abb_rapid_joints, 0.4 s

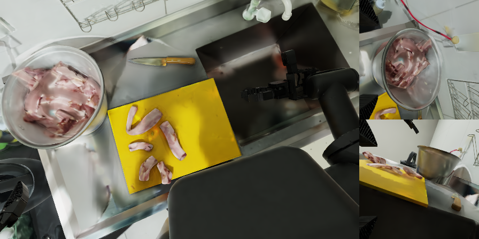R joints 18 -32 -19 -95 -30 60 89, 253 -255 40, 21 97 -13, 32 -20 -93, 105. L joints 39 29 83 -151 35 71 -65, 264 437 290, 74 -30 -60, -39 -92 -2, 105. Camera 159 34 780, 14 -6 -99, -39 -92 0
T_ROB_R: MoveAbsJ [18.3,-31.6,-18.7,-94.8,-29.6,60.4,89.2], vmax, fine, tool0;
T_ROB_R: g_MoveTo 105.2;
T_ROB_L: MoveAbsJ [39.0,29.2,83.2,-150.9,34.9,70.9,-65.2], vmax, fine, tool0;
T_ROB_L: g_MoveTo 105.2;

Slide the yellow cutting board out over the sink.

T_ROB_R: MoveAbsJ [11.6,-38.9,-3.9,-78.9,-35.7,66.6,95.9], vmax, fine, tool0;
